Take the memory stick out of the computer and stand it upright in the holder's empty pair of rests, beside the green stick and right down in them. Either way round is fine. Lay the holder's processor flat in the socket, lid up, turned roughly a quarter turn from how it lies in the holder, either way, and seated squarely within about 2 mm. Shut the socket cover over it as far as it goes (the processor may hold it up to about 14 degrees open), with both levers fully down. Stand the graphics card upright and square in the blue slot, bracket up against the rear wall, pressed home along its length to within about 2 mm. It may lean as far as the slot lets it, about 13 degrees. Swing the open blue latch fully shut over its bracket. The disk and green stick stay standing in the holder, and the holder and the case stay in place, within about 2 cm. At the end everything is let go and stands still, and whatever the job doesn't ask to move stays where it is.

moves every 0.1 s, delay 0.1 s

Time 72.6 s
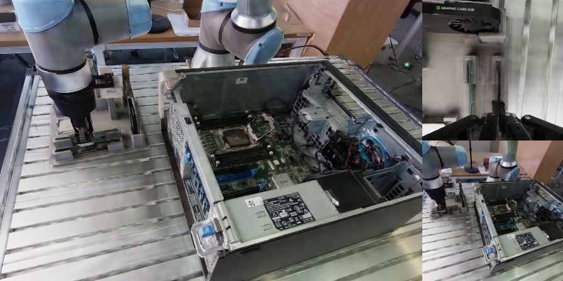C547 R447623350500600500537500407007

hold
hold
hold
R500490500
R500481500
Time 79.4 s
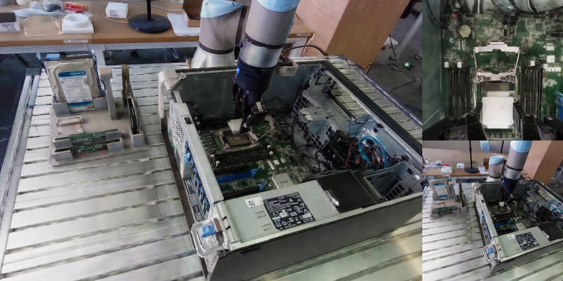C547 R532614368500600500532500405042

R501514500
R501506501
hold
hold
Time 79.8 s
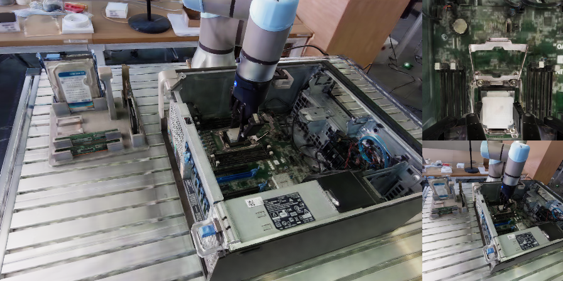C547 R532619368500600500532500405042

hold
R500503501
R500506501
R500508501
R500507501
R500504500
hold
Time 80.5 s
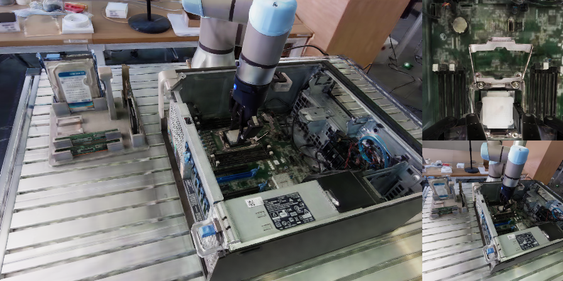C547 R532621368500600500532500405042

hold
hold
R500500500501500500514
R500500500500500500511
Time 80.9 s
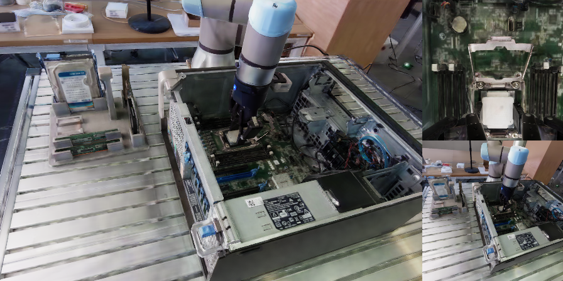C547 R532622368500600500532500405042

R500499500500500500511
R500499500500500500507
hold
hold
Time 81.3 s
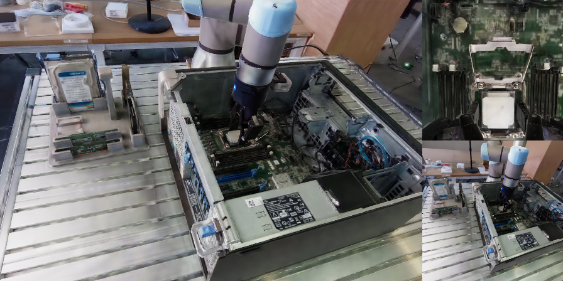C547 R532622368500600500532500405053

hold
hold
R500491500
R500482500
R502465500499500500494
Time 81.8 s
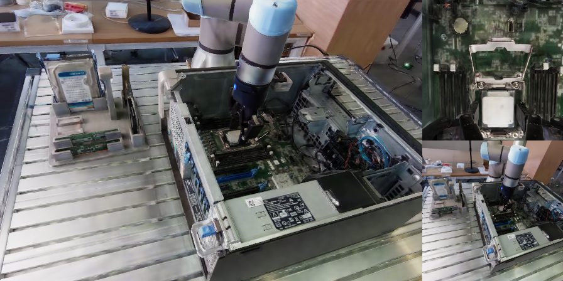C547 R532620368500600501532501405053

R504456500500500500494
R516461503500500500481
R526473507500500500486
R539488513499500500470
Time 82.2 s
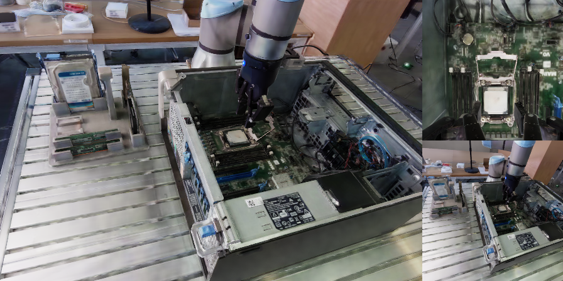C547 R536607369500600501532501405040

R545494514499500500482
R546500515500500500469
R543502514501500500483
R528513509500500500485
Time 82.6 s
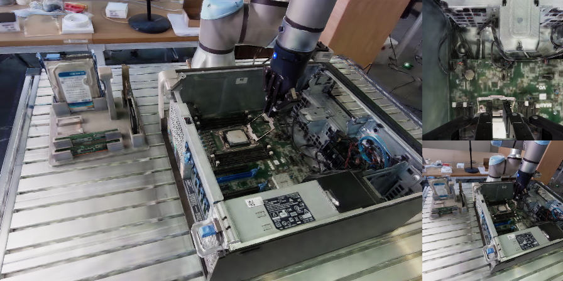C547 R551605374500600500532500405010

R516524505
R502523502
R498514501
R488497497
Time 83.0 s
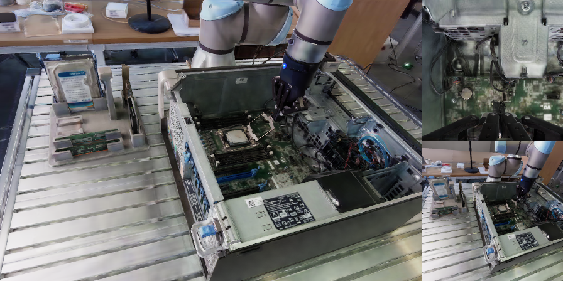C547 R556611376500600500532500405001

R480487495
R469481491
R464484489
R460494487
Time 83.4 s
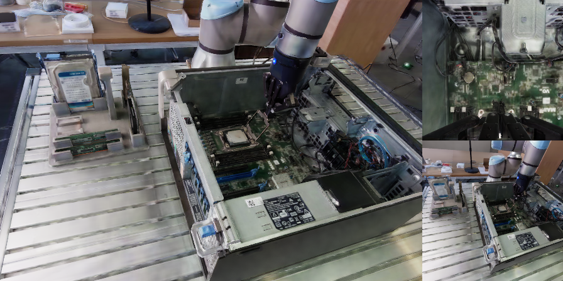C547 R550608374500600500532500405001

R460501487
R464514488
R467521490
R477524493
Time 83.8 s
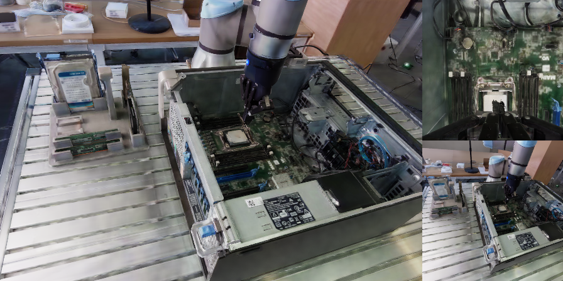C547 R534609369500600500532500405001

R483521496
R492517499
R494513500
R497509500
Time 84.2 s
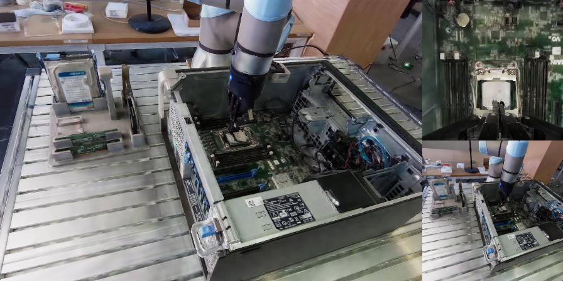C547 R529615367500600500532500405001

R498507500
R499504500
R500502501
hold
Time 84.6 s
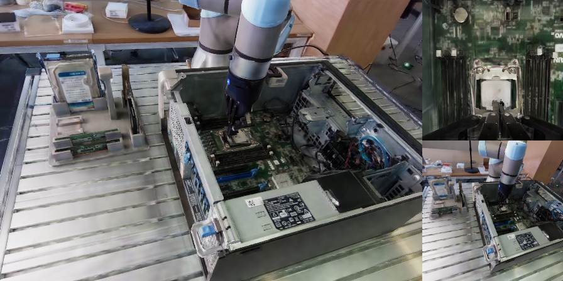C547 R528618366500600500532500405001

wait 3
R500492501
R500483501
R499463499
R499450498
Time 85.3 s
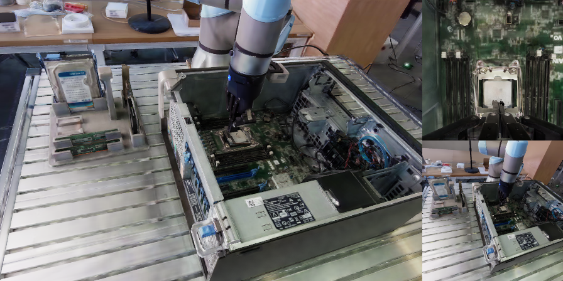C547 R528614367500600500532500405001

R498435498
R497430499
R485434502500505500500
R474442504500509500500
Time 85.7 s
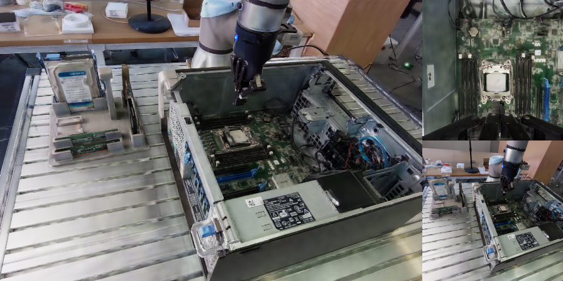C547 R528595367500600500532500405001

R460460506500525500514
R455471507499537500507
R445486510499547500513
R440491511499546500500
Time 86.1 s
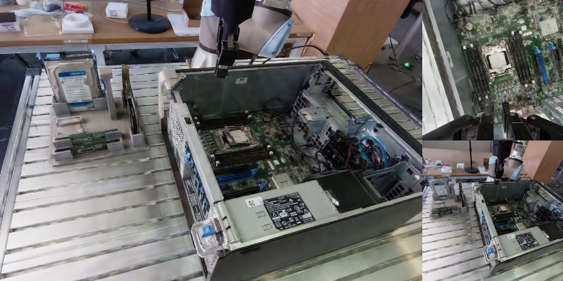C547 R513577370500600501498501400010

R435497512500546500512
R434498513500546500507
R434497512500546500513
R433497512500546501507
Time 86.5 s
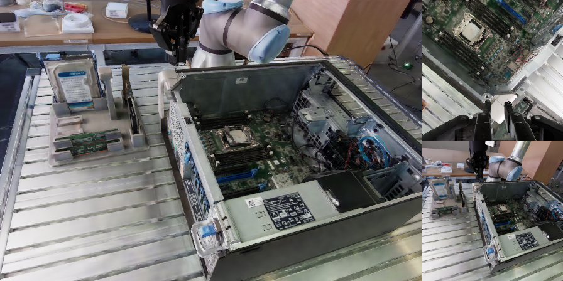C547 R489576374500600500442501419020

R442504510500544501512
R451511509500542501506
R467530506499525500505
R477545504499510500500
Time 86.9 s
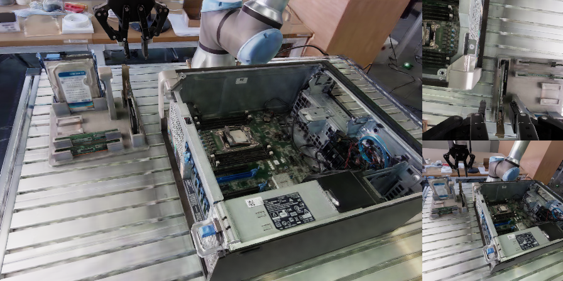C547 R470577377500600500410500457032

R490554501
R496553500
R500542500
R500530500
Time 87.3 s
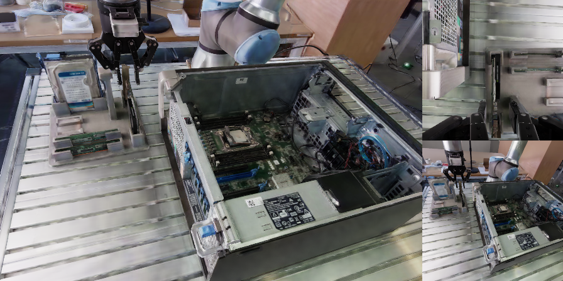C547 R465597378500600500406500465033

R499513500
R500505500
hold
hold
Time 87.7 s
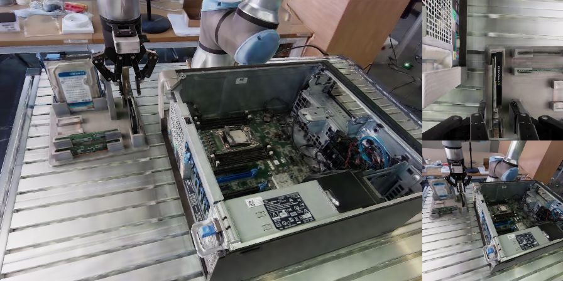C547 R465603378500600500406500465033

R500508499
R500517498
R501526497
R501529497
R501527498
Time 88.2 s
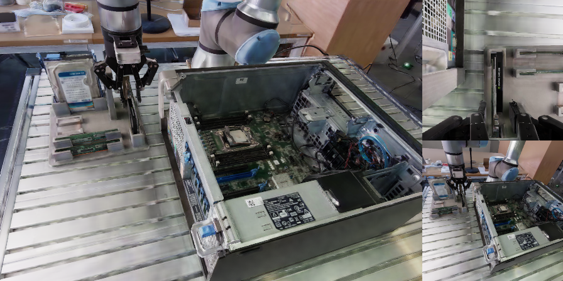C547 R465608378500600500406499465033

R501523498
R501513499500500500468
R501506499500500500468
R500500499500500500468
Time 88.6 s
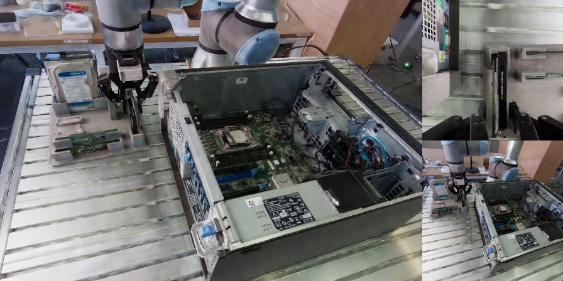C547 R465616377500600500406500465033

R500500499500500500483
R500500500500500499485
R500500500500500500485
R500490500500500500485
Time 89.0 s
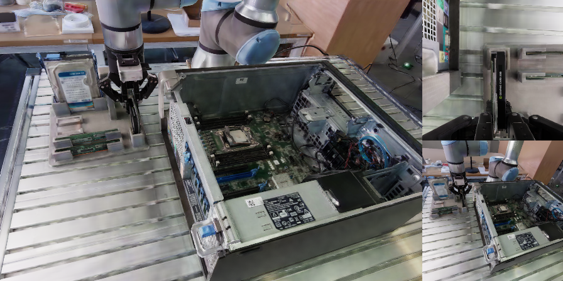C547 R465616377500600500406500465016

R500480500
R499458500
R499444499
R499428499
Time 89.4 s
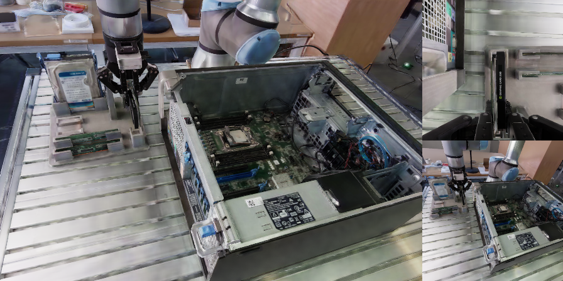C547 R465607377500600500406500465016

R499424499
R499422499
R500425499
R511441494500493500490
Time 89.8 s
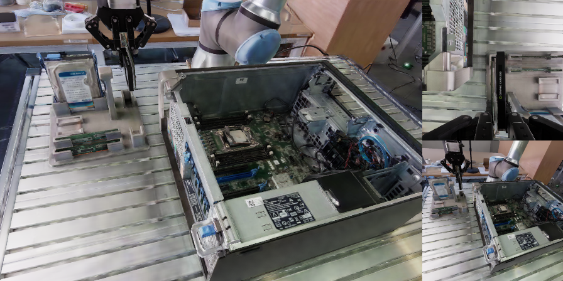C547 R465580377500600500406500465016

R520456488500487500490
R540478475500474500490
R551488467499466500490
R563497460499458499490
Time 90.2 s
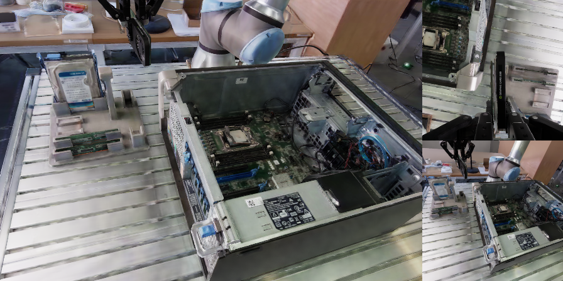C547 R475565371500600500416500446016

R565497459499457499490
R567498458500456499490
R567498458500456499490
R566498458500456499490
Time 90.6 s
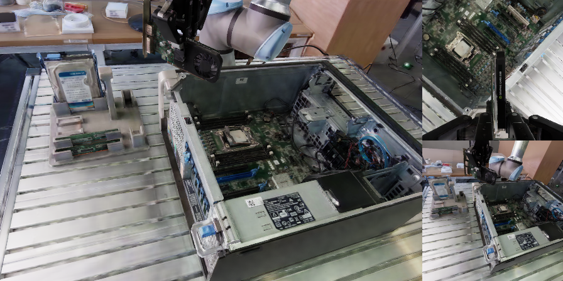C547 R499565357501600500458501409016

R566498458499457499490
R562502461499457499490
R557507463499457499490
R540526473499471499490
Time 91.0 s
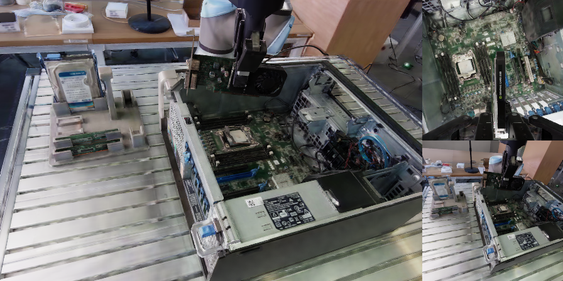C547 R520565344502600501505501400016

R526541481499485500490
R509562493500497500490
R502571497
R496572500
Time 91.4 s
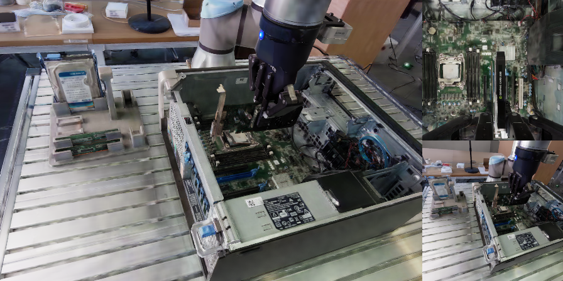C547 R532578336502600500532500405016

R496566499
R495548499
R495535499
R494521498
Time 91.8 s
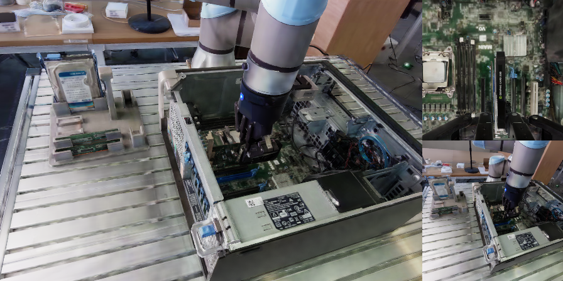C547 R531603336503600501532500405016

R493518497
R494509498
R497504499
hold
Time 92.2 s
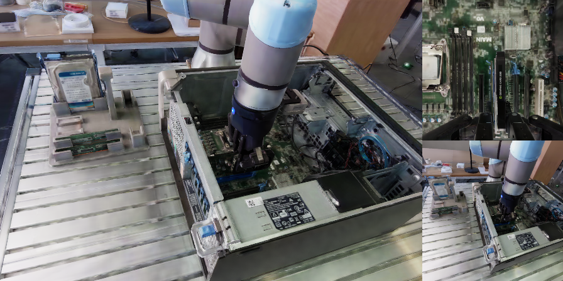C547 R529610335503600501532500405016

hold
R499501500
R498502500
R497503499
R498504499
R499503500
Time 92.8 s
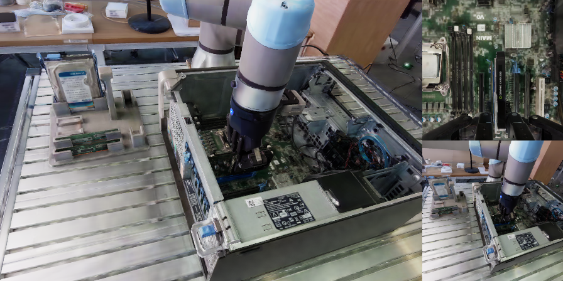C547 R528610335503600501532500405016

R499503500
R499502500
R500502500
hold
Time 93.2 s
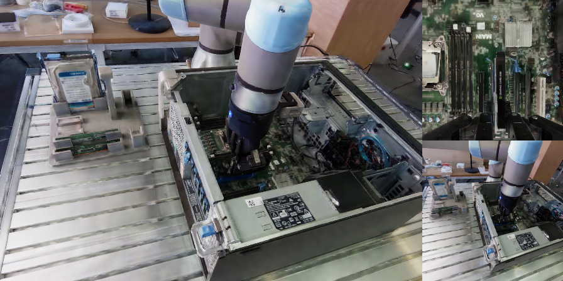C547 R528611335503600501532500405016

hold
hold
R500501500
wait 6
R500501500
hold
hold
R500501500
hold
hold
hold
R500501500
hold
hold
R500501500
hold
R500502500
R500503500
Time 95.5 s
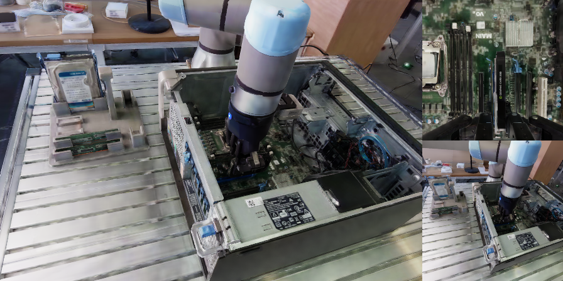C547 R528612335503600501532500405016

R500503500
R500503500
hold
hold
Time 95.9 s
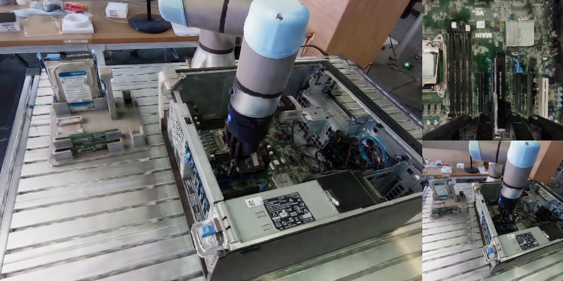C547 R528613335503600501532500405016

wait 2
R500502500500501499490
R499502500
R499503500
R498504500501500499490
R498503500
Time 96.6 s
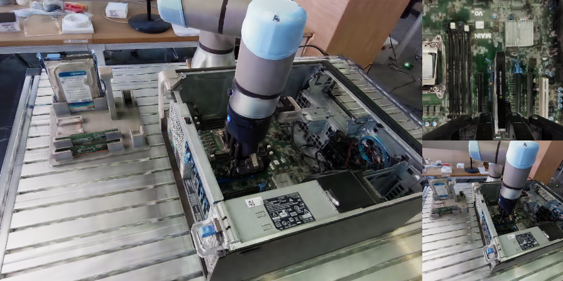C547 R528614335504600501531500405016

R498503499501500498490
hold
hold
R500500500
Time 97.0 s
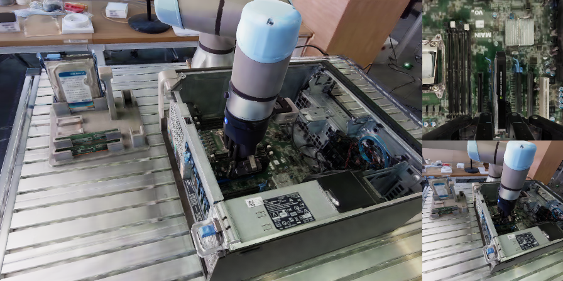C547 R528614335505600501531500405016

R500500500
hold
hold
hold
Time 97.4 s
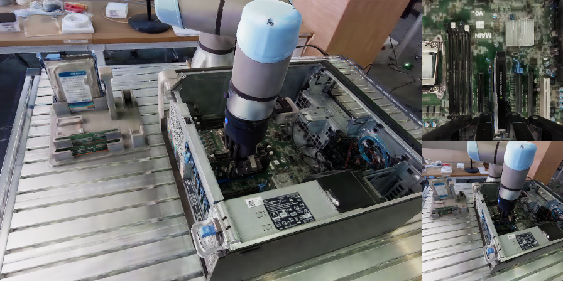C547 R528614335505600502531500405016

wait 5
R499500500
R499501500
R499501500
R499501500
hold
hold
R499501500
hold
hold
hold
hold
R499500500500500501519
R499500500500500501519
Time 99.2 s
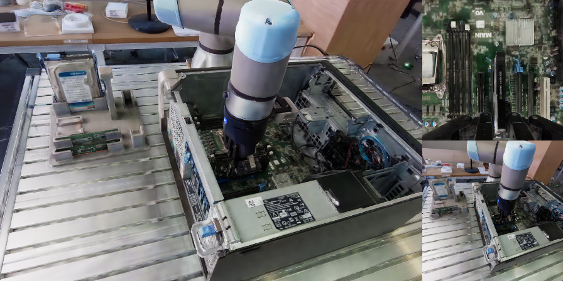C547 R527614335505600502531500405016

R499500500500500501519
R501500500500500500511
hold
hold
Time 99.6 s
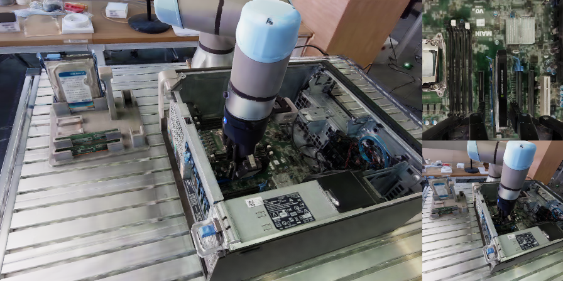C547 R527614335504600502531500405035

R501490500
R501480500
R500458499
R500443499499500499500
R498430498500499498489
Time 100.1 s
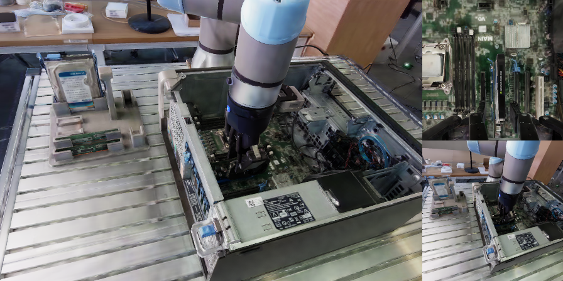C547 R527608335505600502531501405035

R496427497500499496489
R482439492502499492482
R470453489503500488492
R449476483506500483485
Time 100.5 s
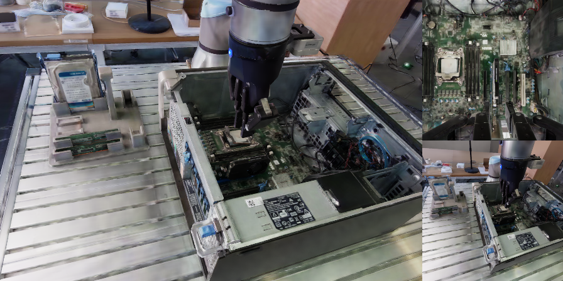C547 R524581333512599504532500405020

R438489479507500479491
R436502478507500478485
R445506481506500480492
R465523489504500487493
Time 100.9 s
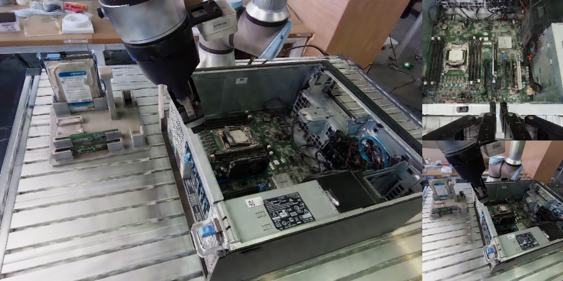C547 R503578326537592513532500405005

R480536494502500492500
R496537499501500496500
R500529500
R501515500
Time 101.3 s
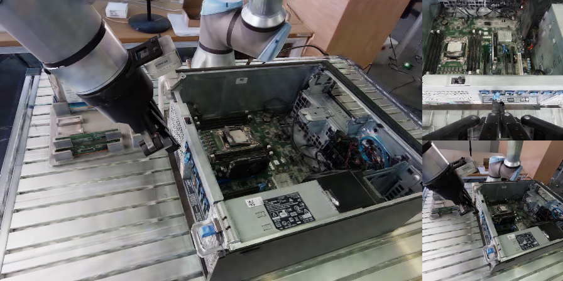C547 R496589323546587516532500405001

R500506500
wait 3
R502504501
R504509502
R507512503
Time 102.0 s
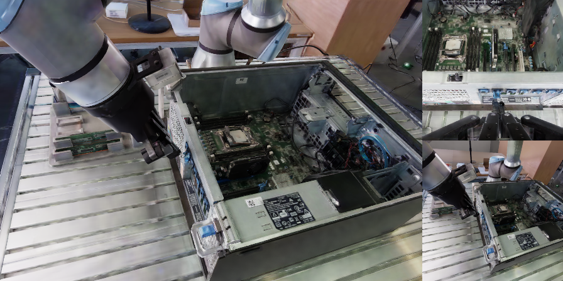C547 R496592324547587516532500405001

R507510502
R507508502
R507506502
R507503503
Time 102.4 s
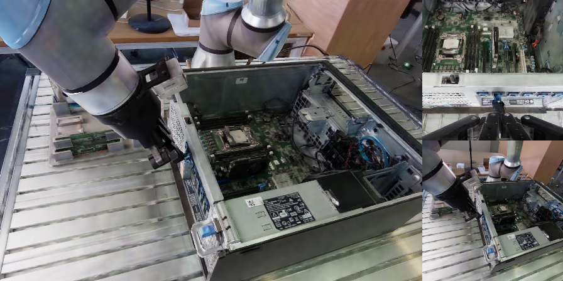C547 R499596324546587515532500405001

R507501503
R507499502
R507499502
R503499501
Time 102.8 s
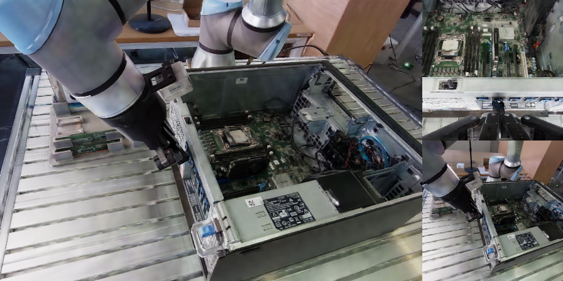C547 R500597325547587516532500405001

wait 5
R502499501
R502499501
R502500501
R502500501
R502500501
R502500501
R502500501
R502500501
R502500501
R502500501
R502500501
R502500501
R502500501
R502500501
R502500501
R494496498
R486491496
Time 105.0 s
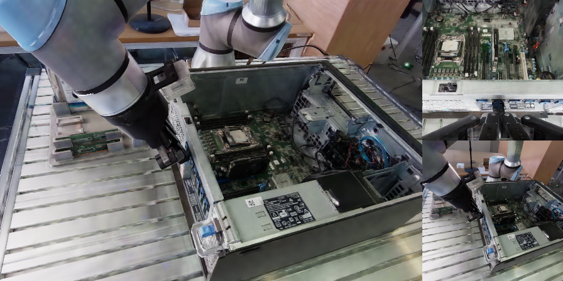C547 R501596325546587515532500405001

R481486494500500500514
R483484495500500500510
R489482496500500500527
R492481497500500500516
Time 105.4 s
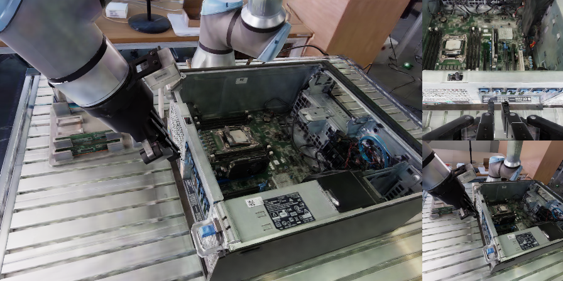C547 R496592324547587516532500405012

R493480498500500500534
R492478498500500500522
R493479498500500501532
R494481498500500501521
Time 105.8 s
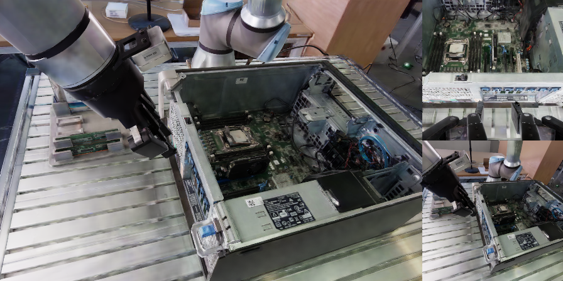C547 R494585323547587516532500405039

R496488499499500501515
R498495500499500500505
R498499500
hold
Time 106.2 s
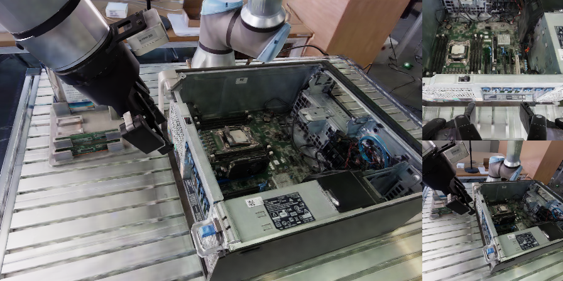C547 R493580322547587516532500405060

hold
hold
hold
hold
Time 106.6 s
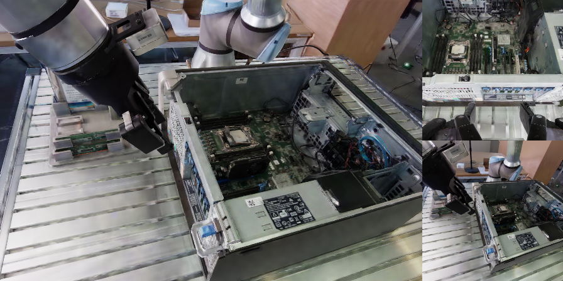C547 R492580322547587516532500405060

hold
hold
hold
hold
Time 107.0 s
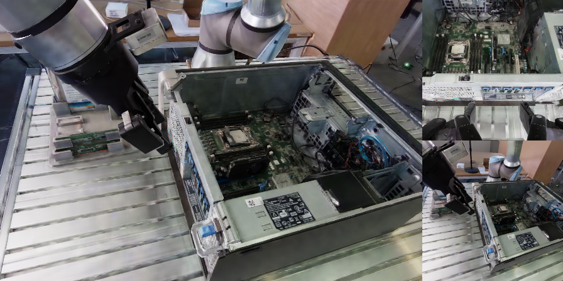C547 R492580322547587515532499405060

hold
hold
hold
hold
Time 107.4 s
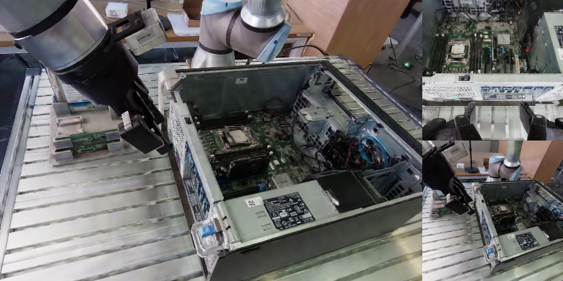C547 R492580322547587515532499405060

done
